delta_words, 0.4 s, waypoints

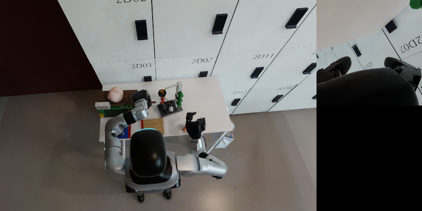R 197 956 415, 47 39 79, -61 -50 61, 57, tips -18 50 129, -20 117 126, -50 44 58. L -71 927 493, 38 92 3, -8 1 100, 9, tips 7 76 120, 8 91 126, 46 41 54. Camera 1085, -2 89 46, 100 2 0

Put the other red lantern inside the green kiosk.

R right 0 tipaway 0 open 5t500501500i500500500 L left 3 up 8 near 1 tipright 6 close 9t500500500i500500500
